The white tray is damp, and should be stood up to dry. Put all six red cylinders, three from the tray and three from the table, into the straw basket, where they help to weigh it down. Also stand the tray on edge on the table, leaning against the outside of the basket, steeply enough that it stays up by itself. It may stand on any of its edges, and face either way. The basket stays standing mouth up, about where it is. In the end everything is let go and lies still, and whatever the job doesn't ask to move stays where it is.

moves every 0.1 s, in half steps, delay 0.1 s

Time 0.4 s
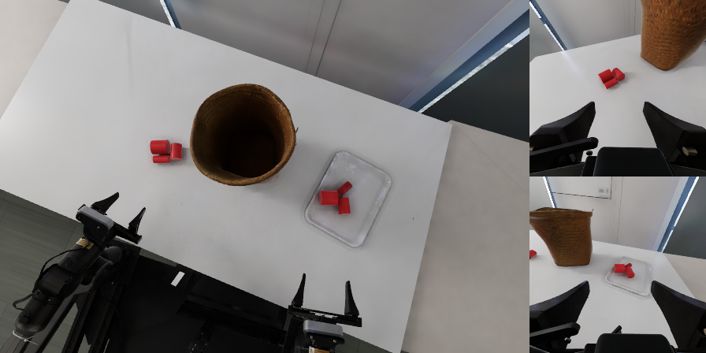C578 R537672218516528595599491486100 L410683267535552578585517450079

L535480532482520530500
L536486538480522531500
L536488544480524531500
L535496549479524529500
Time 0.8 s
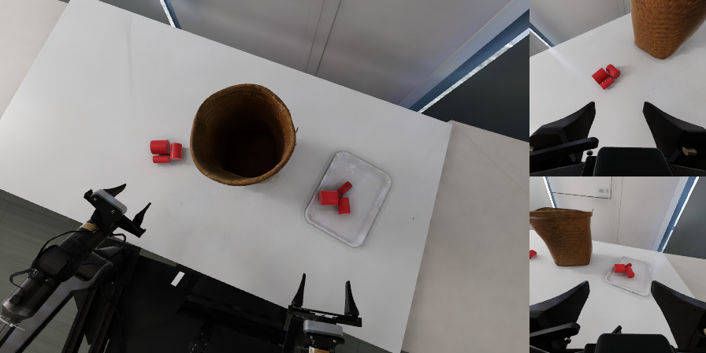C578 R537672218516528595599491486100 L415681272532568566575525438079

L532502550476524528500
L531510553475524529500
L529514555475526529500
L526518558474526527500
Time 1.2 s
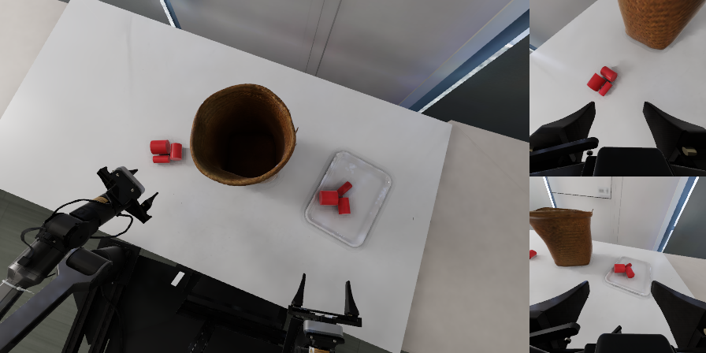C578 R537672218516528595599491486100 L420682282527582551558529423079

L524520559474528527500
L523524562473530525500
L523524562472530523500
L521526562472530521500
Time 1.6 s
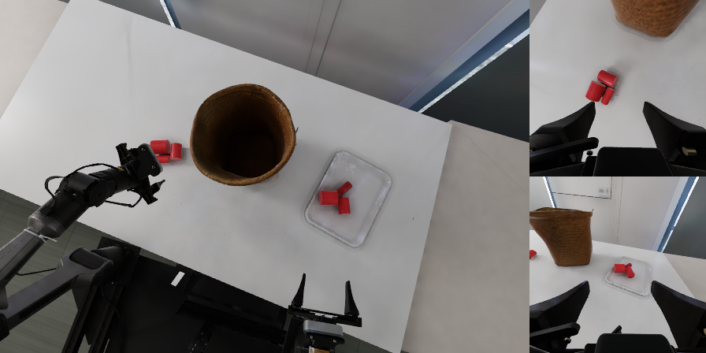C578 R537672218516528595599491486100 L424685291520591536542525413079

L518528559472530521500
L510520539480522514500
L508518533483520513500
L506520532483520513500
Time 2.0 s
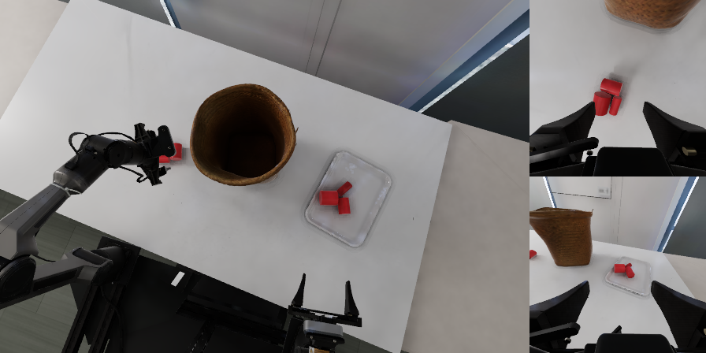C578 R537672218516528595599491486100 L427690301515597521527517405079

L506520534483520513500
L502514523486516509500
L502512516486514509500
L500512513486514509500
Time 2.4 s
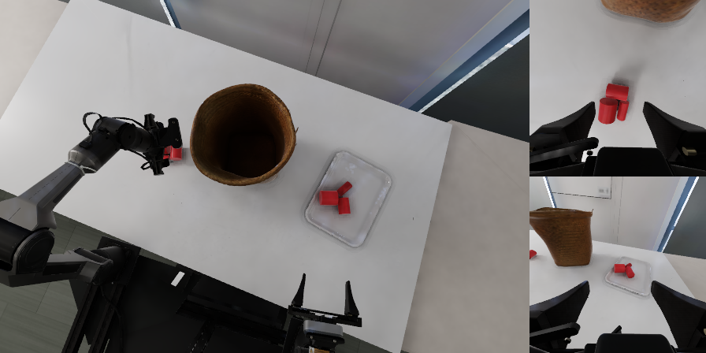C578 R537672218516528595599491486100 L428692306511598513517511402079

L500512513488514509500
L502512510488512509500
L502510510490512508500
L503512507486514509500
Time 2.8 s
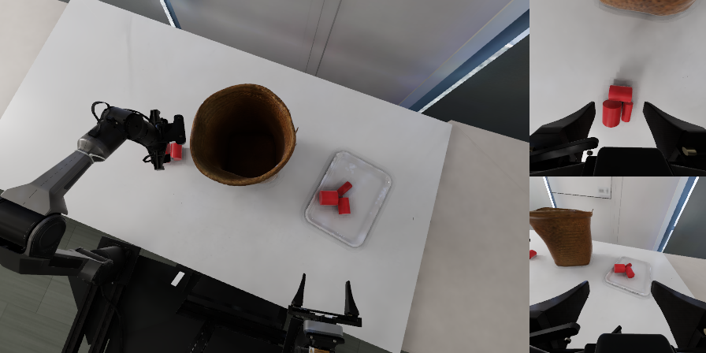C578 R537672218516528595599491486100 L429694309508599508510507401079

L504514505483518513500
L503510501486514509500
L500504496491508505500
L500502494494504502500
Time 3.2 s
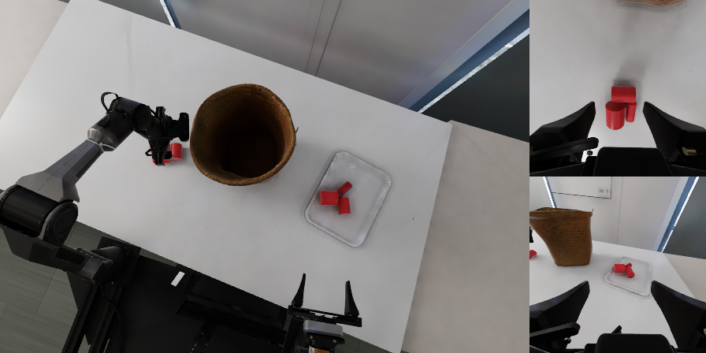C578 R537672218516528595599491486100 L429696311503600501503501400079

L500500496
L500500496
L502500495
L501500497
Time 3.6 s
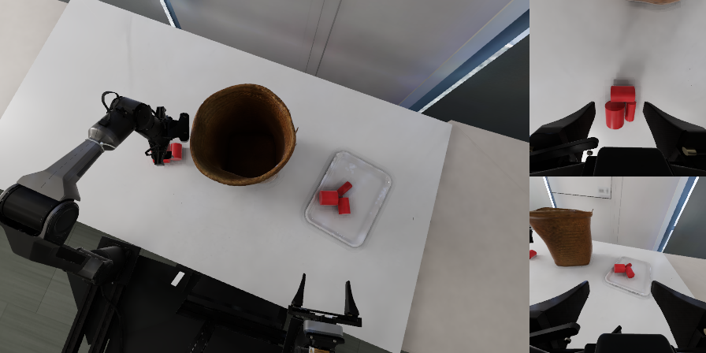C578 R537672218516528595599491486100 L429696310503600500503500400079

hold
hold
hold
hold
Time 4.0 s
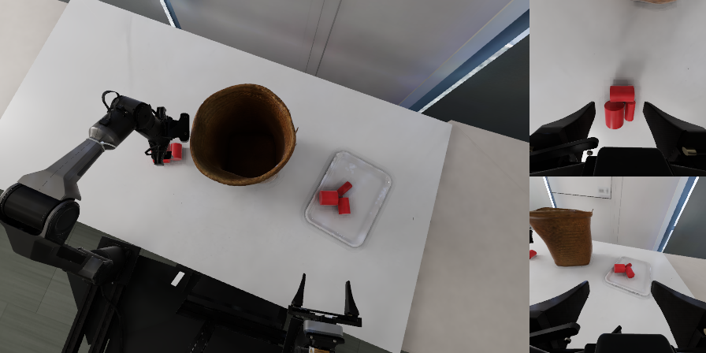C578 R537672218516528595599491486100 L429696310503600499502499400079

L500520496
L500534494
L500540494
L501540497504498500500
L503534501
L503530501
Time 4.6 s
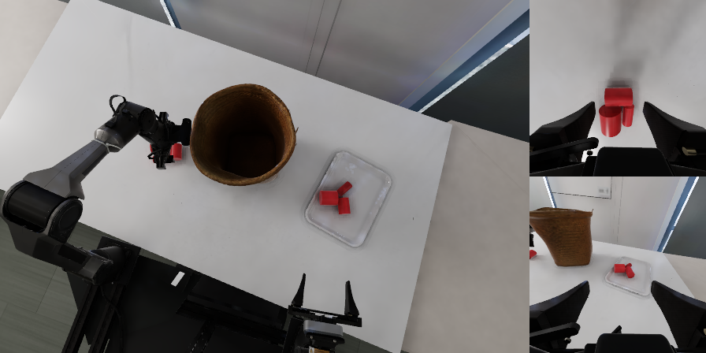C578 R537672218516528595599491486100 L429701308502600498502498400079

L501526502
L501522502
L501520502
L499520503
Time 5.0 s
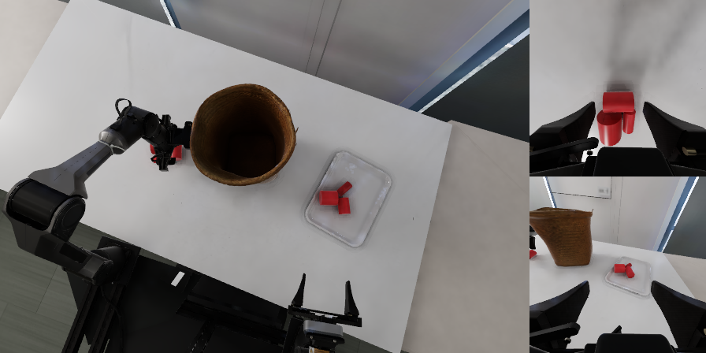C578 R537672218516528595599491486100 L429705308502600499501499400079

L499520503
L500518500
L501514502
L501510502502498499460
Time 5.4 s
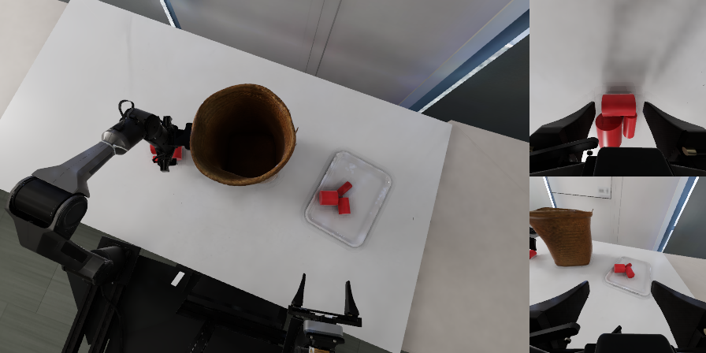C578 R537672218516528595599491486100 L429707308501600499501499400079

L501506502502498499460
L499504503502498499471
L501504502502498499488
L501504502502498499488
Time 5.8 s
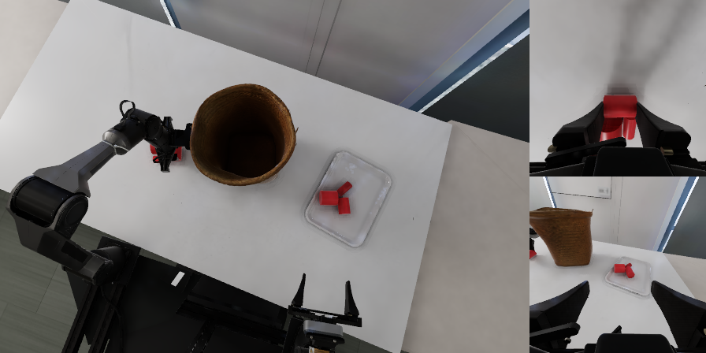C578 R537672218516528595599491486100 L429708308501600499501499400048

L500504500502498499488
L500504500
L500504500
hold
hold
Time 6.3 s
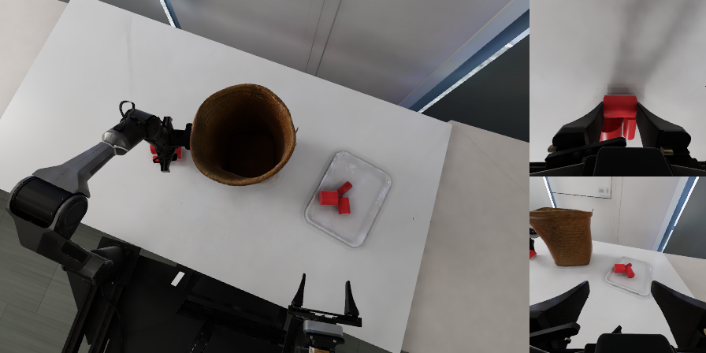C578 R537672218516528595599491486100 L429708308502600499501499400048

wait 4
L500474500
L499446498
L497404497502500495490
L497370499505498490490
L505354496507498485490
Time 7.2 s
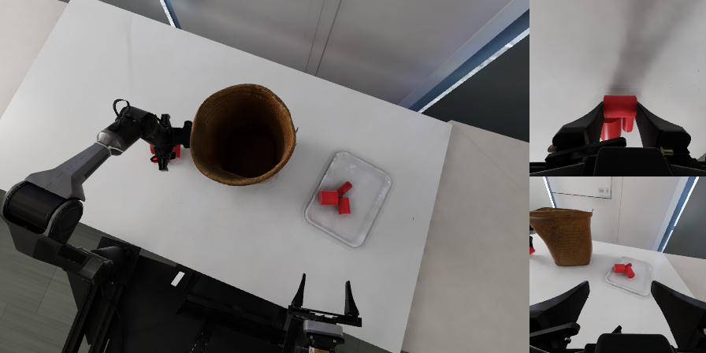C578 R537672218516528595599491486100 L429700308503600501502501400048

L514352491509496479490
L530356484510496477490
L542360480512494476490
L552362478512494476490
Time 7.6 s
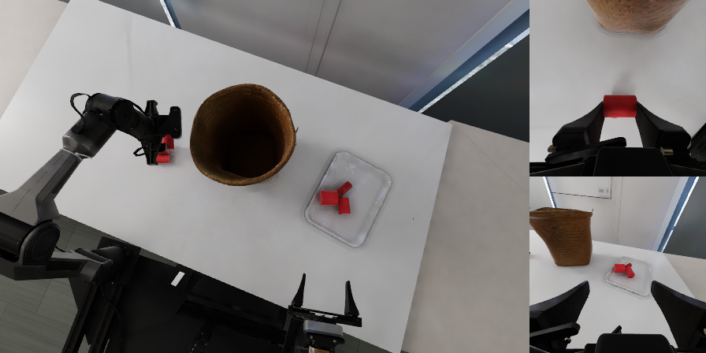C578 R537672218516528595599491486100 L433676309514599509506509401048

L559364476512494476490
L570368471512494474490
L579374470512494474490
L582400473509496478490
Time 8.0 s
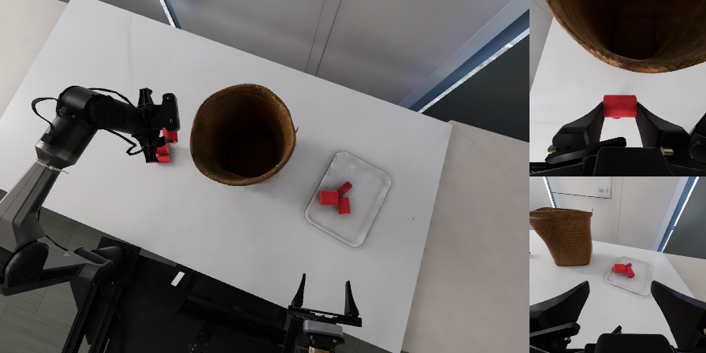C578 R537672218516528595599491486100 L442659307524595517511515402048

L583424477507496478490
L580440478506498481490
L580468487502498482490
L586490495499498485490
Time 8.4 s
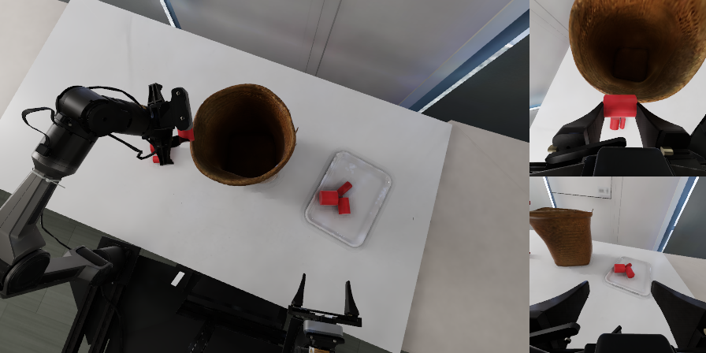C578 R537672218516528595599491486100 L457647303535591522514518403048

L589506503499496485490
L585522509498496488490
L579530511498496488490
L575534512498496490490
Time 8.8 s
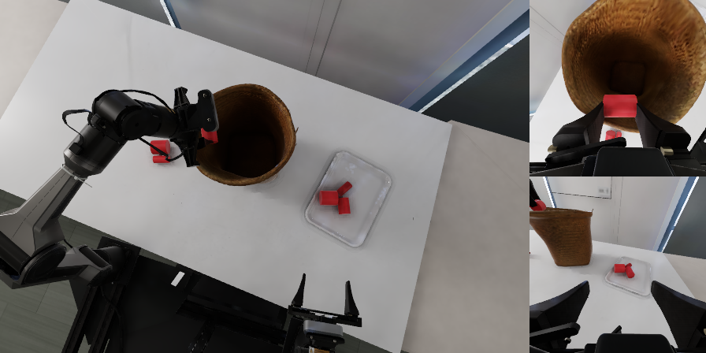C578 R537672218516528595599491486100 L468652304538590521517515403048

L571540514498496490490
L570544514498498490490
L568546515498498490490
L561550515498498490490
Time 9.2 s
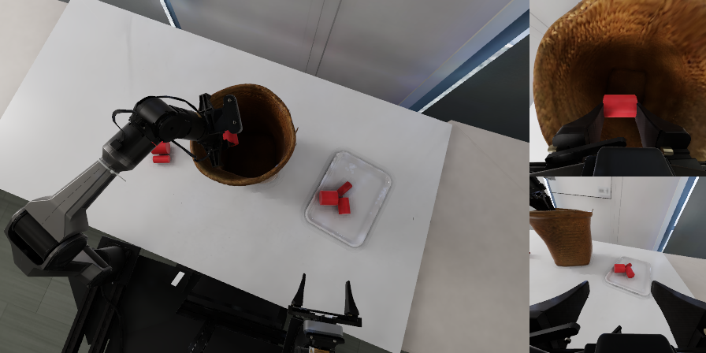C578 R537672218516528595599491486100 L480664306540590519518512402048

L557552515498496490490
L554554514498496490490
L549562511496496491490
L543568512495496493490
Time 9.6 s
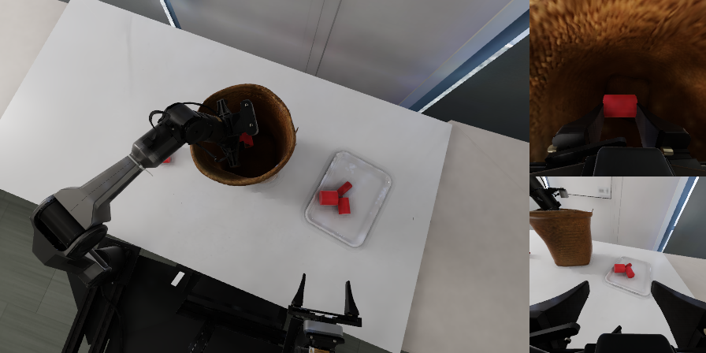C578 R537672218516528595599491486100 L488673308542589519520511403048

L540568510495496493490
L536568506496498495490
L534570504498498494490
L529560502498498494490
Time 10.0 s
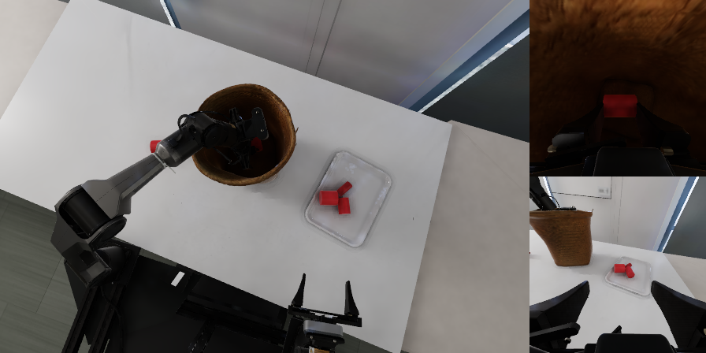C578 R537672218516528595599491486100 L494689309543589517523507403048

L526554501
L523544500
L521536499
L519530499500500496490
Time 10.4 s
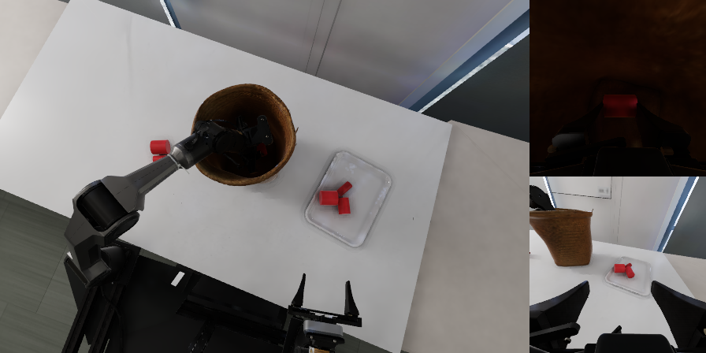C578 R537672218516528595599491486100 L497698308543589516524506403048

L515516501
L513510501
L513508500
L513508500
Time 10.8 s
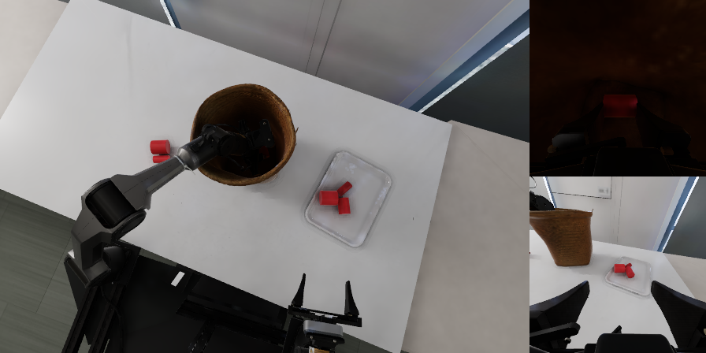C578 R537672218516528595599491486100 L498703308544588516524505403048

L512508498
L512506498
L511502500
L509500501
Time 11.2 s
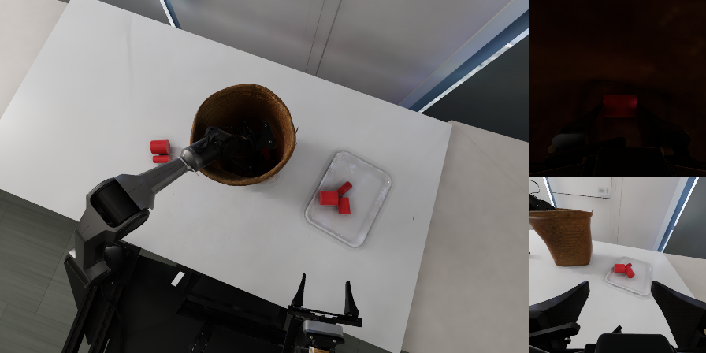C578 R537672218516528595599491486100 L499706308544588516524505403048

L509500501
L508500499499502498515
L506500500499502498515
L506498500499502498511
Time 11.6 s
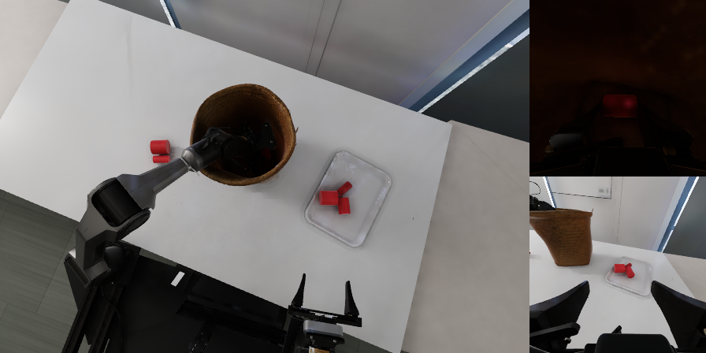C578 R537672218516528595599491486100 L500708308544588516525505403061

L506492500
L507488502
L507488502
L507488502
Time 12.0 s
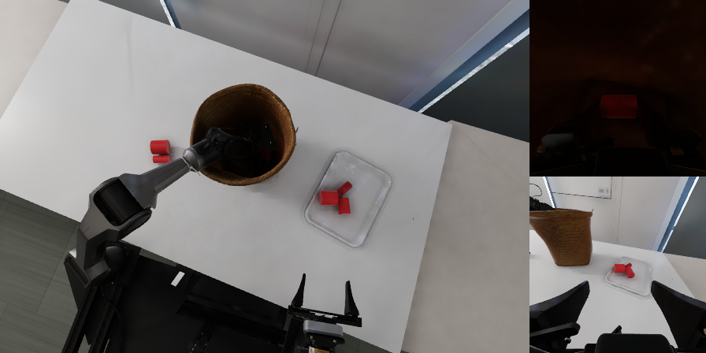C578 R537672218516528595599491486100 L500708308544588515524505403062

L505488502
L503492501
L502494499
L502496499
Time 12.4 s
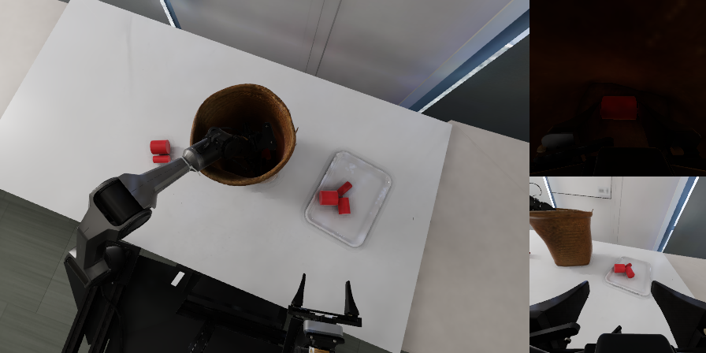C578 R537672218516528595599491486100 L500707308545588516524505403062

L500496500
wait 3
L494478500498498501500
L489460500497494499500
L480426503495488498500
L467404510495482498500
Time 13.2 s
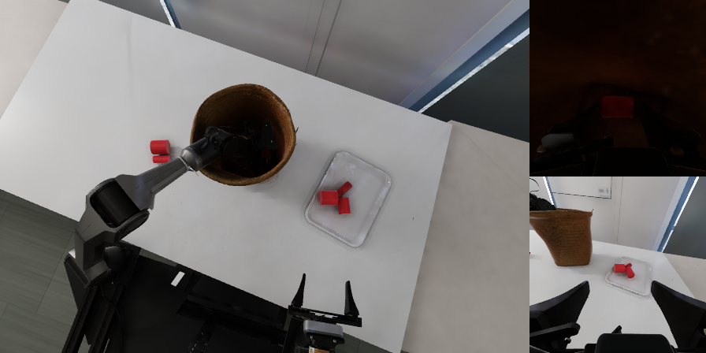C578 R537672218516528595599491486100 L500703307546587515525504403062

L458390507496478500500
L454384502496474500500
L450382493494472502500
L444382487493470503500
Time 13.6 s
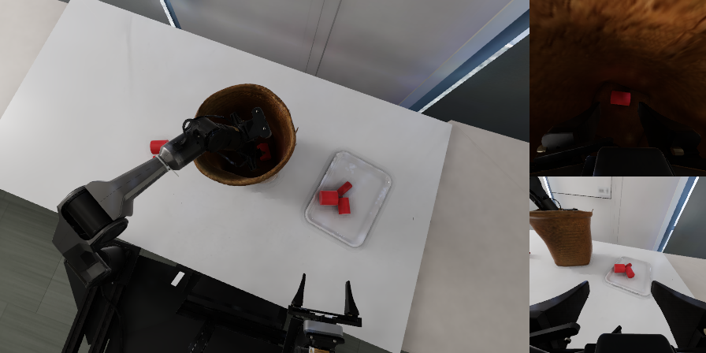C578 R537672218516528595599491486100 L496684308546587519536501407062

L433386482493468503500
L426390479493466503500
L413400479493464503500
L402406479493464505500
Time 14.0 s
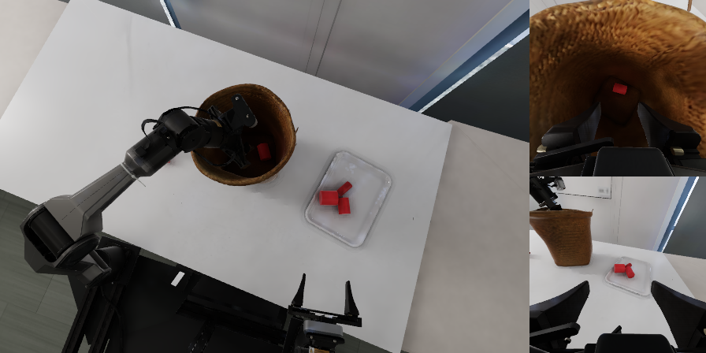C578 R537672218516528595599491486100 L486663304543587523551498414062

L401430486493466505516
L402454490491468505516
L408474494490470508509
L407494497488470509500
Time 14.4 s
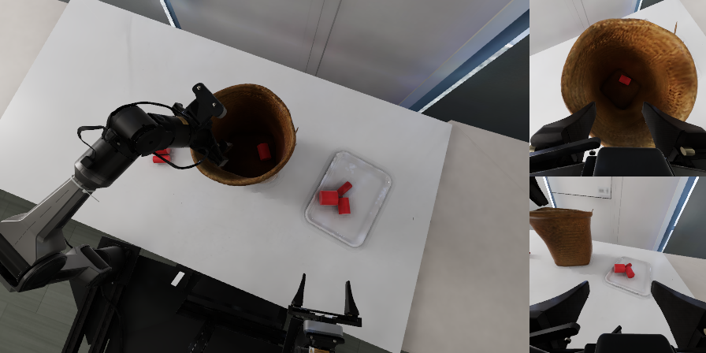C578 R537672218516528595599491486100 L472649301539588528565495424077

L404504500488470509500
L398512502488468509500
L429512503490476508500
L431524505491478510500
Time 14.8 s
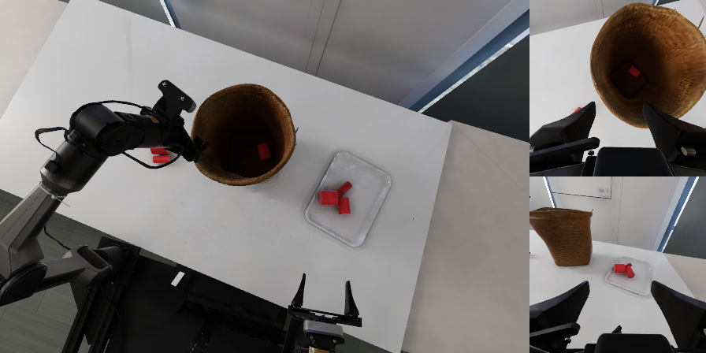C578 R537672218516528595599491486100 L458647301532590528576493435078

L425536505489476511500
L412546505487470511500
L415556507485468512500
L422564508485468512500
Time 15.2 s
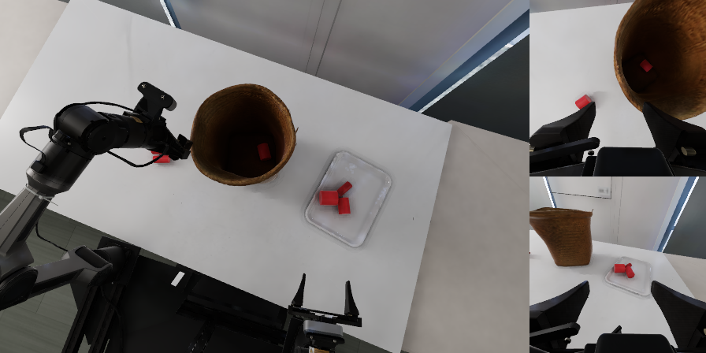C578 R537672218516528595599491486100 L447652301525593526584492446078

L426570509485470512500
L433576510486470509500
L438578513488470509500
L443580513489470511500
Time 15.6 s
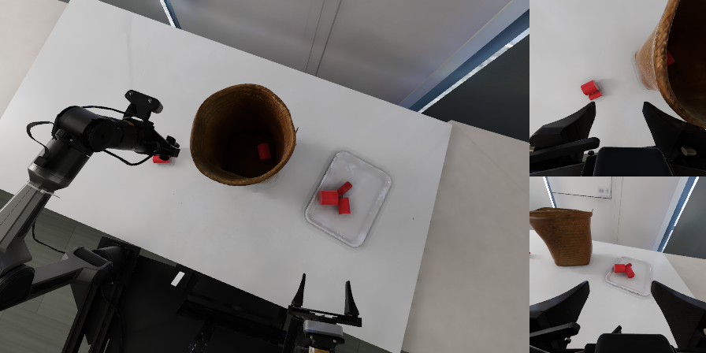C578 R537672218516528595599491486100 L436662301517596520592493461078

L457560512493480509500
L459564511490480508500
L457574510490478508500
L450588510486472509500
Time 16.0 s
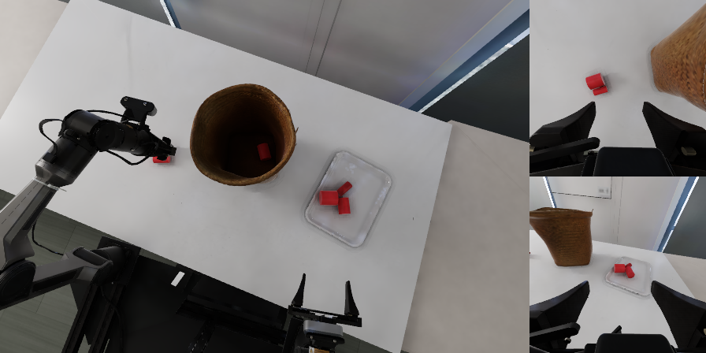C578 R537672218516528595599491486100 L430671301511598517596494472078

L460570509491478510500
L462568508491480510500
L464566507492480507500
L463568505490480508500
